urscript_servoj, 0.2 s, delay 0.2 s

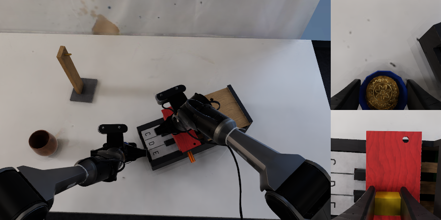R joints 36 107 -81 -5 51 17, 332 -21 131, 28 13 -95, 44 -90 1, 26. L joints -43 95 -33 68 20 -107, 282 154 41, 50 1 -87, 4 -100 1, 49. Camera -7 6 875, 46 2 -89, 3 -100 0
servoj([0.6347, 1.8657, -1.4161, -0.0922, 0.8971, 0.3019]) # right
rq_move(189) # right
servoj([-0.7447, 1.6614, -0.5811, 1.1940, 0.3444, -1.8635]) # left
rq_move(129) # left

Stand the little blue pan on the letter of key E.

rq_move(255) # right
servoj([-0.7462, 1.5706, -0.6088, 0.8979, 0.3936, -1.5334]) # left
rq_move(142) # left
